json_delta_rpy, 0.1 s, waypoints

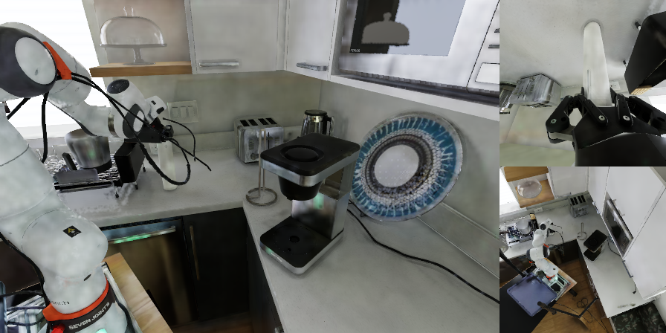R 446 427 247, 51 44 -74, -65 76 1, 58. Camera 26 -571 601, 61 66 -44, 72 -69 -2

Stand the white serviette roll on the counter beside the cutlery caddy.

{"arm": {"position": {"x": -0.2, "y": -8.7, "z": -3.3}, "rotation": {"roll": 0.0, "pitch": -0.8, "yaw": -1.6}, "grip": 0.21}}
